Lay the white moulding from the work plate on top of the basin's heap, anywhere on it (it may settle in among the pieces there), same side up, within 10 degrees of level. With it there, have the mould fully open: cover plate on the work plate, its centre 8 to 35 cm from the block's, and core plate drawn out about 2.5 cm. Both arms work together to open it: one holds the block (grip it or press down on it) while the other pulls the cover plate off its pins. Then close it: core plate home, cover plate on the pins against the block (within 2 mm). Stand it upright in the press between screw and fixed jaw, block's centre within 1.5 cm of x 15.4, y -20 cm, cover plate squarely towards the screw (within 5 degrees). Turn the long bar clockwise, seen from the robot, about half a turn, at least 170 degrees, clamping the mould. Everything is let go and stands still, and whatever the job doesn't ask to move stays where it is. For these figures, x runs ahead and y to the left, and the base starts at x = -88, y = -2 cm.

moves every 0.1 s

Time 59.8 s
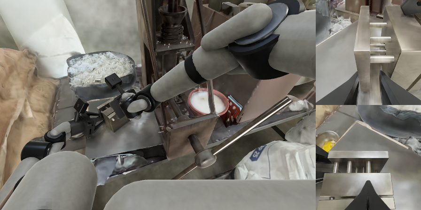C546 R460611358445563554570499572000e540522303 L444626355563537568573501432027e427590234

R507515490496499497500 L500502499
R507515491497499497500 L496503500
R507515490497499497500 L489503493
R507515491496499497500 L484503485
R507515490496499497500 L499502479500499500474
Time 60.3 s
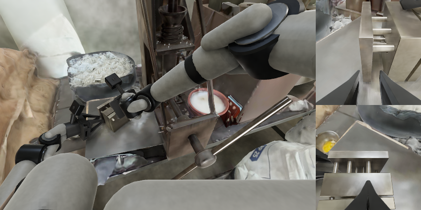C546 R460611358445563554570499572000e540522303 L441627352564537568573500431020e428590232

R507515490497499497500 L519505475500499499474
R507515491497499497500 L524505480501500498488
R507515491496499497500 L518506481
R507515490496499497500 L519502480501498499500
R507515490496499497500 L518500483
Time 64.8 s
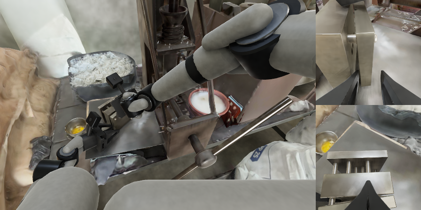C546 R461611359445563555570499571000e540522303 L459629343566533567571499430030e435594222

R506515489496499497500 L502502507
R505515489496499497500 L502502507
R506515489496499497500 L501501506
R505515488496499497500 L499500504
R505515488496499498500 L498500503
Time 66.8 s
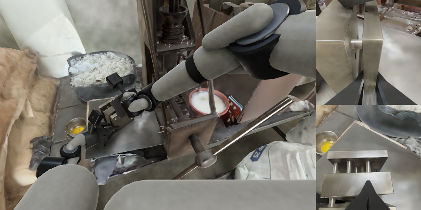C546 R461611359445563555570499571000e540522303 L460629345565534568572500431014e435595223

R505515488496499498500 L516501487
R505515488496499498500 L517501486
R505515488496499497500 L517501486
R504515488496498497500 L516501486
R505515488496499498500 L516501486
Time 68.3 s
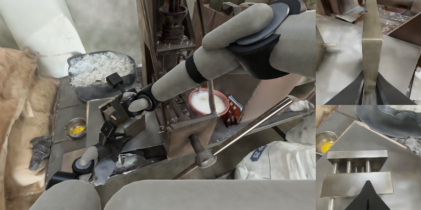C546 R461611359445563555570499571000e540522303 L473629333565534568573501431014e438593212

R505515488496499497500 L505502495
R505515488496499497500 L503501497
R505515488496499497500 L503501498
R505515488496499497500 L503502497
R505515488496499498500 L503501498
R505515488496498498500 L503502497
R505515488496499497500 L503502497
R504515487496498497500 L503501497
R505515488496499497500 L503501497
R505515488496499497500 L503501498
R505515488496499497500 L503501498
R505515488496499497500 L503501498
R505515488496499498500 L503501497
R505515488496499498500 L503501498
R505515488496499497500 L503501498
R505515488496499497500 L503501498
R505515488496499497500 L503501498
R505515488496499498500 L503501498
R505515488496498498500 L502501498
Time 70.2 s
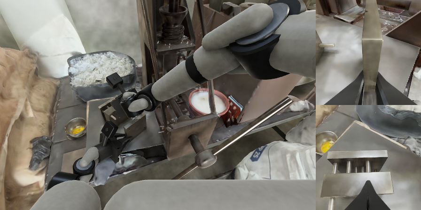C546 R461611359446563555570499571000e540522303 L474629333565534568573501431014e438593212

R505515488496499497500 L502501498
R504515487496498497500 L502501498
R505515488496499497500 L502501498
R505515488496499498500 L502501498
R505515488496499497500 L501501499
R505515488496499497500
R505515488496499497500 L501500499499500500517
R505515488496499497500 L501500499499500500517
R505515488496499497500 L500500499499500500514
R505515488496498497500 L498499501
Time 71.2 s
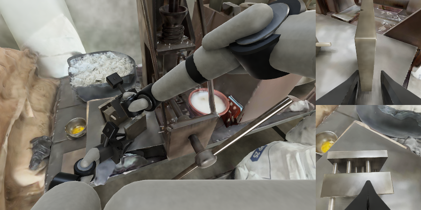C546 R461611359446563555570499571000e540522303 L475629332565535568572499431030e438593212

R505515488496498498500 L498499501
R505515488496499497500 L498498502
R505515488496499497500 L497498502
R505515488496499497500 L497498502
R505515488496499497500 L498498502
R505515488496499497500 L498498502
R505515488496498498500 L498498502
R505515488496498498500 L498498502
R505515488496499497500 L497498502
R504515487496498497500 L498499501
R505515488496499497500
R505515488496499497500 L498499501
R505515488496499497500 L498499501
R505515488496499497500 L498499502
R505515488496499497500 L498498502
R505515488496498498500 L499499501
R505515488496498498500 L498500501501500500477
R505515488496499497500 L497500502501500500477
R504515487496498497500 L497499502501499500489
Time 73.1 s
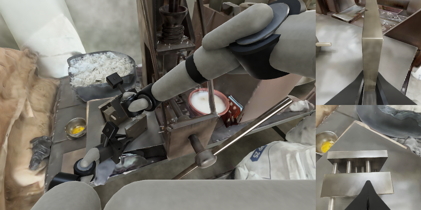C546 R461611359445563555570499571000e540522303 L475629332565534568572499431014e438593212

R505515488496499497500 L496500503500499500494
R505515488496499497500 L497500502500500500494
R505515488496499497500 L497500502500500500494
R505515488496499497500 L493500505
R505515488496499497500 L490500507
R505515488496498497500 L486500511501498501490
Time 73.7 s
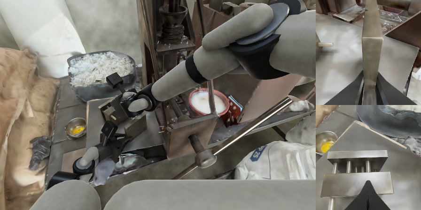C546 R461611359445563555570499571000e540522303 L474629333565534568572498431014e438593213

R505515488496499498500 L482500513
R505515488496499497500 L481500513500498501490e492499510
R505515488496499497500 L483500511e492498509
R505515488496499497500 L486500509500498501490
R505515488496499497500 L489500507
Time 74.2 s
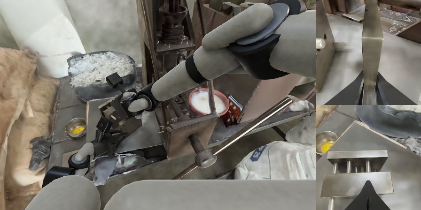C546 R461611359445563555570499571000e540522303 L469629337564534569573498432014e436593216

R505515488496499497500 L490500506
R505515488496499498500 L489500506
R505515488496498498500 L488500507
R505515488496499497500 L488500507
R504515488496499497500 L488500507501498501490
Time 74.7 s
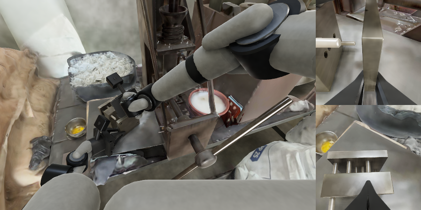C546 R461611359445563555570499571000e540522303 L466629339564534569574499433014e435593218

R505515488496499497500 L491500505
R505515488496499497500 L493500503
R505515488496499497500 L494501502
R505515488496499497500 L494501502
R505515488496499497500 L494501502
R505515488496498497500 L494500502
R505515488496499498500 L494501502
R505515488496499497500 L495501502
R505515488496499497500 L496500502
R505515488496499497500 L496500502
R505515488496499497500 L496500502
R505515488496499497500 L495500503
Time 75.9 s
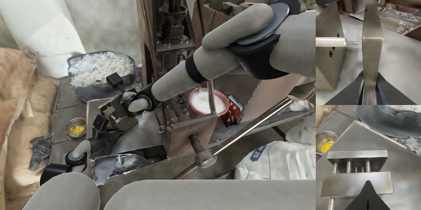C546 R461611359445563555570499571000e540523303 L465629340563534570574499433014e435593218

R505515488496499497500 L493500504
R505515488496499497500 L491500506
R505515488496498497500 L490500507
R505515488496498498500 L490500508
R505515488496499497500 L491500507
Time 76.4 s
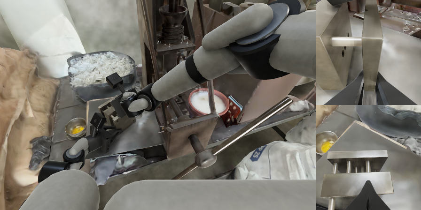C546 R461611359445563555570499571000e540523303 L462629342563534570575499434014e434593220

R505515488496499497500 L494500505
R505515488496499497500 L493500505
R505515488496499497500 L492500506
R505515488496499497500 L492500506
R506515488496499497500 L495500503
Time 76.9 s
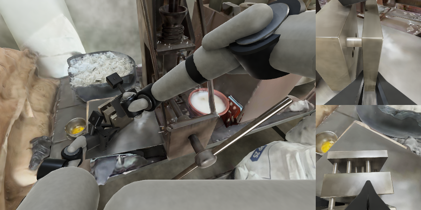C546 R461611359445563555570499571000e540523303 L460629344562534570575499434014e434593222

R505515488496499497500 L497500501
R505515488496499497500 L497500501
R505515488496498497500 L498500501
R505515488496498497500 L498500501
R506515488496499497500 L498500501
R506515488496499497500 L498500501
R506515488497499497500 L498500501
R505515488496499497500 L498500501
R505515488496498497500 L498500501
R505515488496498498500
R505515488496499497500
R505515488496499497500
R506515488496499497500 L501500498500500500514
R505515488496499497500 L503500497500500500508
R506515488496499497500 L500499494500500500506
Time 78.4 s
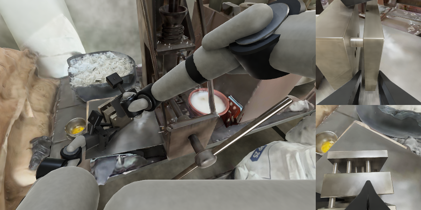C546 R461611359445563555570499571000e540523303 L459629344562535570575500434022e434593222

R506515488496499497500 L498499491
R505515488496499497500 L494498488500500499540
R505515488496499497500 L493497486500500499540
R506515488496499497500 L490496494499496501540
R506515489497499497500 L487497503498492503537
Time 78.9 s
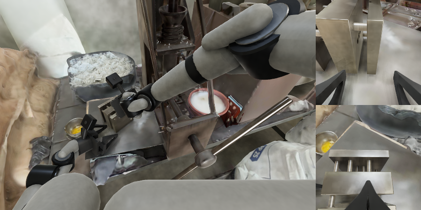C546 R461611359445563555570499571000e540523303 L454629340559537572577500437073e435592218

R506515489497499497500 L496496505498493501524
R506515489496498497500 L499494504499493500510
R506515489496498498500 L496495504498493500500
R506515489497499497500 L496495505498493501500
R505515488497498497500 L499496507499493501500
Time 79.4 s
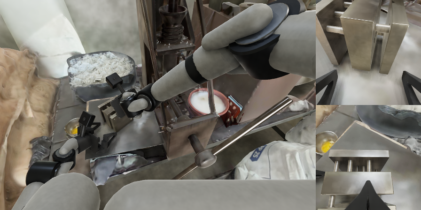C546 R461611359445563555570499571000e540523303 L450629343548541577585499447090e436593218

R506515488497499497500 L503494510499493501500
R506515489497499497500 L505495512499495501500
R506515489496499497500 L506496512500497500500
R506515489496498498500 L505497508
R506515489497499497500 L501498505
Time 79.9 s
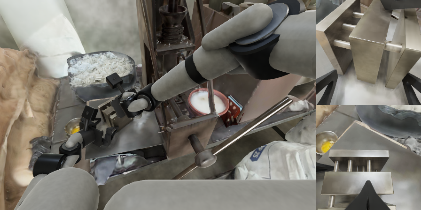C546 R461611359445563555570499571000e540523303 L451627347543542580588499453090e436594221

R505515488497499497500 L497500505
R506515489496499497500 L497500505
R506515489496498498500 L497500505
R506515489497499497500 L497499505
R505515488497498497500 L498499505
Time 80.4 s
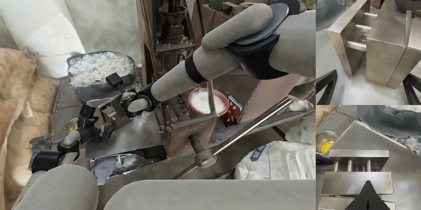C546 R461611359445563555570499571000e540523303 L448627350542542580589499454090e435595223

R506515488496498497500 L500499503
R506515489496499497500 L501499501
R506515489497499497500 L501499501
R506515489497499497500 L502499501
R506515489496498497500 L502499501
R506515488496498498500
R506515489497499497500 L501499501
R505515488497498497500 L501499501
R506515488496498497500
R506515489496499497500
R506515488497498497500
R506515489497498497500 L502499501500503501500
R506515489497499497500 L503499502499507501500
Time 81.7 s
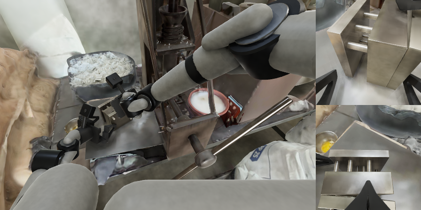C546 R461611359445563555570499571000e540522303 L448627350544543579588499452091e434594225

R505508491496499497500 L504499503498513502500
R504501493496499497500 L505499503497517502500
R505488493497498498500 L507498505498516502500
R504474495 L509498506498513502500
R509466493 L510499506498507502500
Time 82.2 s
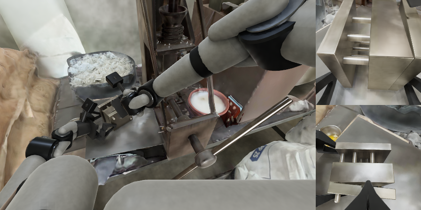C546 R463607356446567551569500573000e543517302 L450627353559547566575499434091e427589232

R511462490502498502500 L510498506499503502500
R513471487502498502500 L509500505
R513471486504497504500 L508501505
R511470480505495505500 L508500506499500501500
R511473478505495504500 L507500506
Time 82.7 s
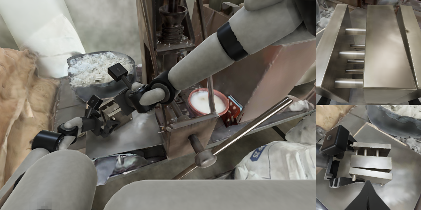C546 R468594346440563549564501577000e551504297 L453627356560549564573499432091e426588236

R511477483504496503500 L506500503499500501460
R510481487504496503500 L504500499499500501460
R507484490503497503500 L503501497500500501460
R505487491502497502500e505487491 L500501498500499501473
R503488492502498502500e500487490 L500500498500499501473
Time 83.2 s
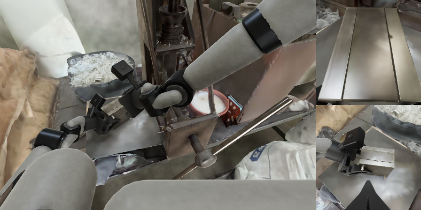C546 R472587339436559548560501580000e557498293 L456627356560549563573498431059e426588237

R503490494503498502500 L500501498500499501473
R502491494502498502500 L500501498
R502492495 L501501498
R501493497 L501501498
R499495498 L503501496
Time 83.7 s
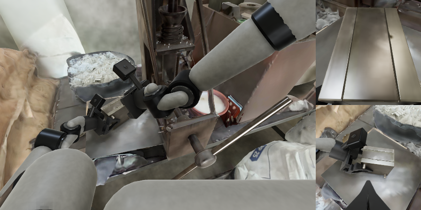C546 R474585337434558548559500580000e557495291 L455627356560550563573499432059e426588237

R499496499 L505501494
R499496499 L506501494
R498496499 L506501495
R498496498 L506501496
R498496498 L506501496
R498497498 L506501496
R499497499 L506501496
R498496499 L506501496
R498496499 L506501496
R499497499 L506501496
R499497499 L506501496
R498497499 L506501496
R498497499 L506501496
R498497499 L506501496
R499496499 L506501496
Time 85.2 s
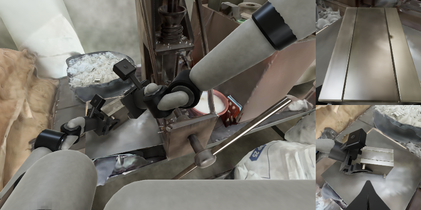C546 R474585337434558548559500580000e557495291 L455627355559550564574499433059e426589236

R499496499 L506501496
R499497499 L506501496
R499498500 L506501496
R499497500 L506501496
R499498500 L506501496
R499498500 L506501496
R499497500 L506501496
R499498500 L506501496
R499498500 L506501496
R499498500 L506501496
R499497500 L506501496
R499497500 L506501496
L506501496
L506501496
L506501496
L506501496
L506501496
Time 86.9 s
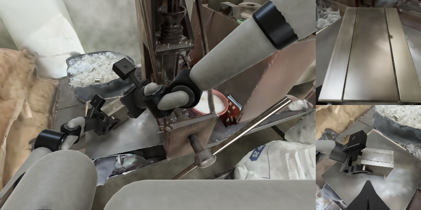C546 R473584337434557548559500581000e558494290 L455627355559550564574499433059e426589236

L506501496
L506501496
R504497497500498501500 L506499497499501498490
R508494495501497501500 L505496499
R516491494501496501500 L503493502499501496490
R518488493501495501500e512485483 L502489504498501495490
R521487493501495502500e514484481 L503487506498501494490
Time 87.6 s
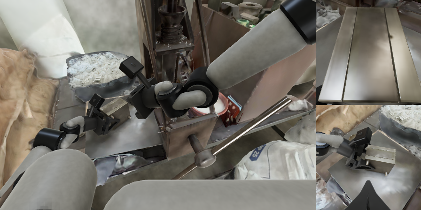C546 R479580333429555543552501585000e563491285 L455627355560550563574494433059e426588237

R520486493502495502500 L503484509499501494490
R520486492502495502500 L506484512500502495490
R520486492501495501500 L509485515501503497490
R519486492501496502500 L511485516502503498490
R520487492501496502500e531499484 L512485516502503498490
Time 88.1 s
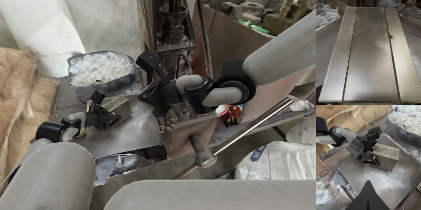C546 R488573328423552537543500590000e572485276 L457626359563550559573488433059e425588242

R521490490501497502500e535503485 L513485517502503497490
R522491492500499503500 L513484517502503497490
R522494489499501503500 L513484516503504497490
R523496488498502503500 L514484516503504497490
R521494489499504504500e533510481 L514483516503504497490
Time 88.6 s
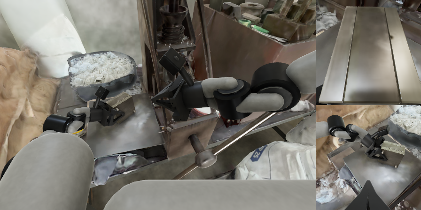C546 R498569322419547536542502591000e585486267 L460626364565550557571485432059e426587249

R521495490500505504500e537515482 L514482516503504497490
R524501490498507505500 L516483515502504497490
R524502490497508505500 L517482516502504496490
R523502489497508505500 L517482516503504497490
R521499489498508505500e528517473 L517482515503505497490
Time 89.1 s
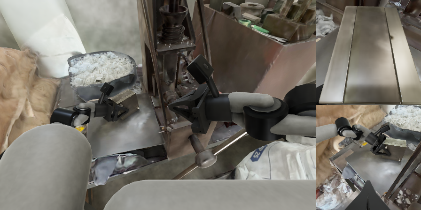C546 R508569315419541542550508586000e598491256 L464627369567551554569483430059e427587255

R522499490499508504500e530520469 L518481515503504496490
R525503490497509505500 L518481515503504496490
R525503489497508504500 L520481514503504496490
R523502487497507504500 L520480514503504497490
R521498489499507504500e515520453 L522480514503504496490
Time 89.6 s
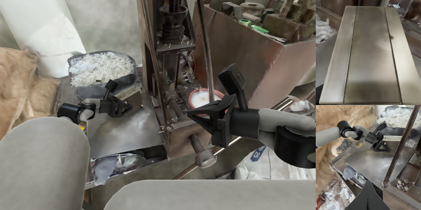C546 R519568309422536551559515580000e607499238 L468627373569550552568481429059e429587260

R523501489498508504500e512524448 L522480514503504496490
R524503488496509505500 L522480513503504496490
R525501490497509505500 L522479512504504496490
R524503488497508505500 L523479511504504497490
R524505487496508505500 L524479511504504497490
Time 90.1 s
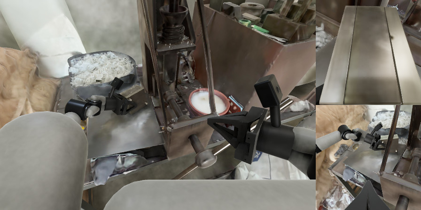C546 R530568303425531559566521573000e607508212 L473627377570550550566479428059e431587265

R516505492497506503500 L525480511504503497490
R507504498498504502500 L525479511504503497490
R500503498e500495503 L524479511504503497490
R500502499 L524479511504502497490
R501502500 L524479511505502497490
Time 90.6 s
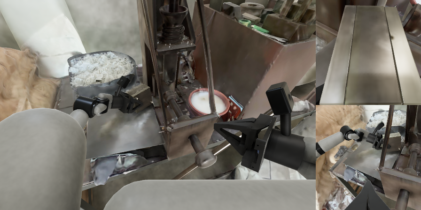C546 R532569301426530561567525570000e603509204 L479627379570551550566479428059e434588268

R502501501 L525479511505502497490
R502502501 L523481509506503498490
R502502501 L522482507508504500490
R502502501 L518484505510504502490
R502502501 L516487503512504504490
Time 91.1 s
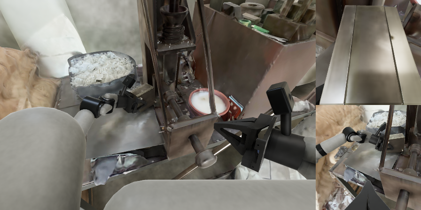C546 R532568301426530561567525570000e603509204 L483627380569551552566487426059e435588269

R503502501 L517489501513505505490
R503502501 L516491500512506505490
R502502501 L514491501507509502490
R502502501 L512490503504513500490
R502502500 L510489505502515499490
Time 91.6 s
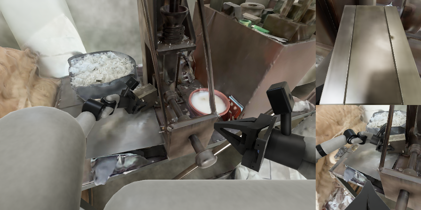C546 R532568301426530561568524570000e603509204 L485628381572550549557499418059e435587270

R502502500 L508489505502515499490
R502502500 L507489506502514499490
R501503500 L508489506503514499490
R501502500 L508489506503514499490
R501503500 L507489507503514499490
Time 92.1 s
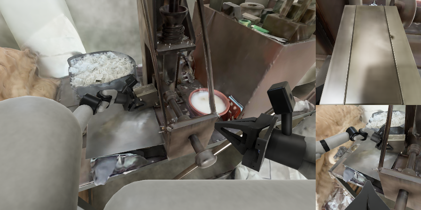C546 R532568301427529561568524569000e603509204 L484628382581549533538499408059e436583277

R501503500 L507488506502509500490
R501502500 L506488505502504500490
R502502500 L506489504502502499490
R501502500 L506489504502502499490
R501502500 L507489503502502499490
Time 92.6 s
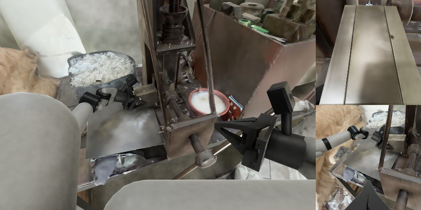C546 R532568301427530561568524569000e603509204 L484628383582550529534499406059e438582280

R501503500 L507489503503502499490
R501503500 L506489503503502499490
R501502500 L507489503502502499490
R502502500 L507490503502502499490
R502502500 L507490503502502500490
R501502500 L507490503502502499490
R501503500 L506489504502502499490
R501502500 L506489503502502499490
R501502500 L507489503502502499490
R501503500 L507489503502502499490
R501503500 L507489503503502499490
R501502500 L507489503503502500490
R501502500 L507490503502502499490
R502503500 L507489503
R501503500 L507489503502502499490
R501502500 L507490503502502499490
R502502500 L507489503502502499490
R502503500 L507489503502502499490
R501503500 L507490503502502499490
R501503500 L507490503502502499490
R502502500 L509490503502502499490
R502502500 L512490504502503499490
R501503500 L515489506502503499490
R501503500 L518489507503503499490
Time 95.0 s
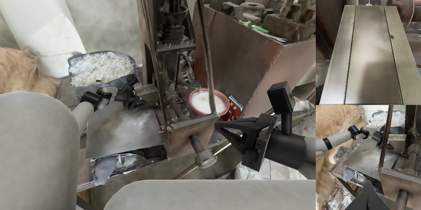C546 R532568301427529561568524569000e603509204 L485628383582550528533499406059e439582281

R501502500 L520489507503503499490
R501502500 L521489506502503499490
R501502500 L522489506502502499490
R501503500 L523489506502502499490
R501503500 L523490506503502498490
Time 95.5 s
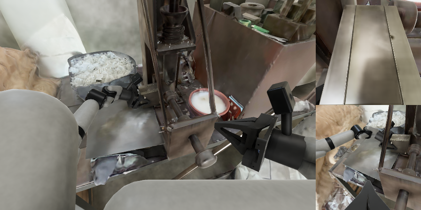C546 R532568301427530561568524569000e603509204 L490628385582551527532499405059e441582283

R501502500 L523490506503502498490
R502502500 L521491506503502498490
R502502500 L521492505502502499490
R501503500 L519492504502502499490
R501502500 L519493504502502498490
